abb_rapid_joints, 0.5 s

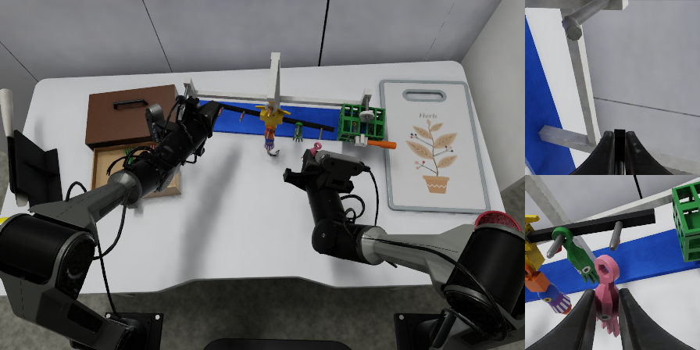R joints 52 101 -40 65 -49 -12, 348 -78 139, 93 12 -36, -4 -92 -39, 15. L joints -15 102 -50 18 -30 -102, 453 133 169, 86 -41 -30, 29 -8 95, 7. Camera 3 -5 844, 40 4 -92, 0 -100 -4
T_ROB_R: MoveAbsJ [52.1,101.2,-40.2,64.8,-49.4,-11.9], vmax, fine, tool0;
T_ROB_R: g_MoveTo 15.0;
T_ROB_L: MoveAbsJ [-15.4,102.2,-49.6,18.0,-29.5,-102.3], vmax, fine, tool0;
T_ROB_L: g_MoveTo 7.0;

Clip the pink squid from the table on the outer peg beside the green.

T_ROB_R: MoveAbsJ [31.1,93.2,-27.0,0.2,-41.8,2.8], vmax, fine, tool0;
T_ROB_R: g_MoveTo 0.0;
T_ROB_L: g_MoveTo 0.0;
